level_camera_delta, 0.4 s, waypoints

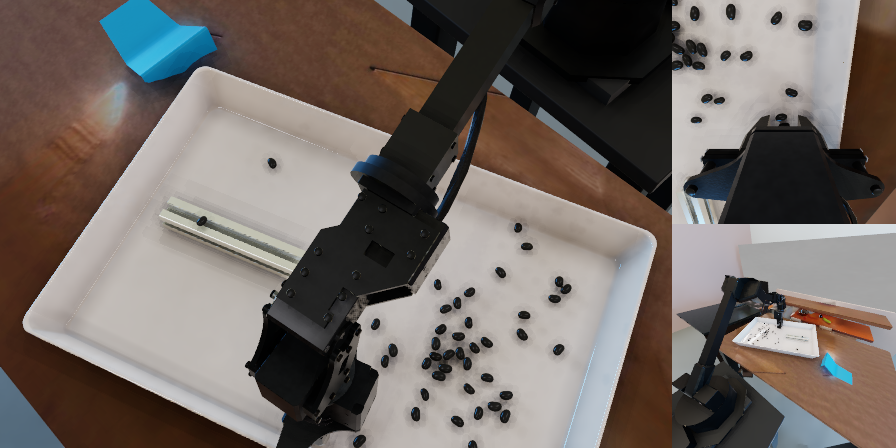R -11 517 126, 1 100 0, -43 0 -90, 24. Camera 533, 0 89 47, 100 0 0

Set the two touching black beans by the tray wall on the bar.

R504501497499499501501
